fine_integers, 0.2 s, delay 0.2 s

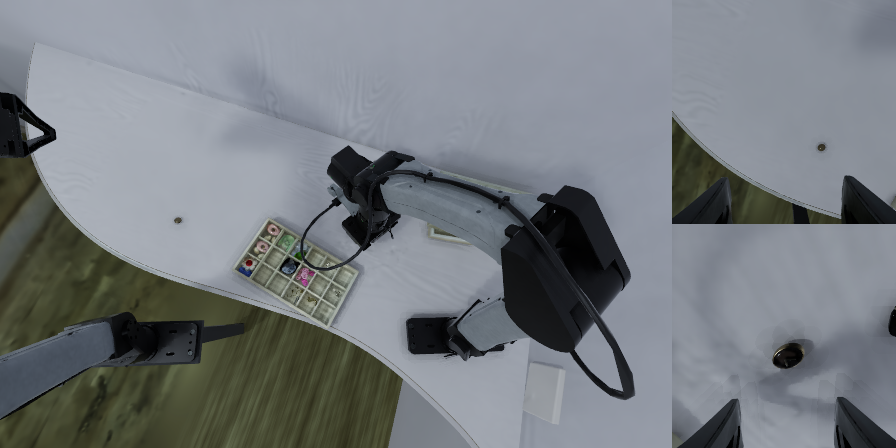R 213 -135 26, -8 -7 -99, 62 -79 0, 47. L 274 352 308, 45 0 -89, -1 -100 0, 54. Camera 43 -16 668, 29 -8 -95, -2 -100 7
21267,-13529,2637,29301,10151,-1581,4667,27360,35168,30772,-30544,111,-7277,5405

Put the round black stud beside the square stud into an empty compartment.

22846,-12319,3052,29518,10363,-157,4792,27358,35167,30763,-30545,111,-7275,5420
